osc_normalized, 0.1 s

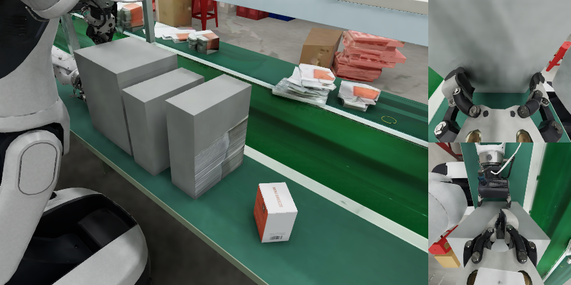R 239 34 238, 0 28 -96, 100 0 0, 0. L 211 1 86, -1 -100 -6, -100 1 0, 120. Camera -224 -823 561, 62 51 -60, 65 -76 4

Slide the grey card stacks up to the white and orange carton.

[0.000, -0.028, 0.000, 0.001, 0.004, 0.002, 1.00, 0.000, -0.028, -0.001, 0.006, -0.002, 0.013, -0.99]
